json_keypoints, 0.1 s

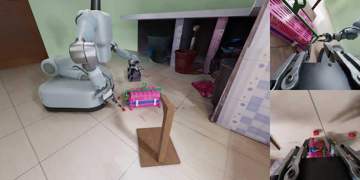R 165 -217 75, 43 24 -87, -49 87 0, 46. L 248 15 224, -9 -87 -48, -60 -33 73, 41. Camera 328 -1060 712, -2 87 -49, 100 3 0
{"right": {"points": [113.0, -246.5, 179.1, 180.7, -245.7, 74.7, 148.4, -188.6, 74.8]}, "left": {"points": [259.0, 119.6, 281.6, 229.4, 4.5, 246.7, 266.1, 24.9, 202.1]}}

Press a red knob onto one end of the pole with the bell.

{"right": {"points": [118.6, -245.6, 168.2, 186.4, -245.3, 63.9, 154.1, -188.0, 63.8]}, "left": {"points": [270.4, 121.8, 284.3, 239.6, 6.2, 251.7, 273.6, 27.1, 204.4]}}
